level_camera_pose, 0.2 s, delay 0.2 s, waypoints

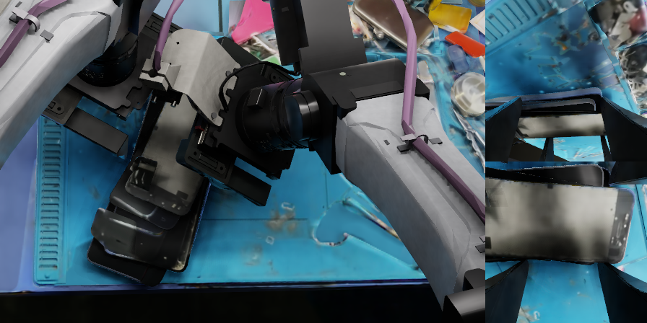R 100 779 237, -50 85 15, 30 1 95, 72. L 10 773 266, -1 100 -2, 47 2 88, 82. Camera 802, 14 95 27, 99 -14 0
R525695309450585515530501595072 L502693316499600498547502588082

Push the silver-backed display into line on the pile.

R525695309449585514529502596071 L503694318499600499548501588082
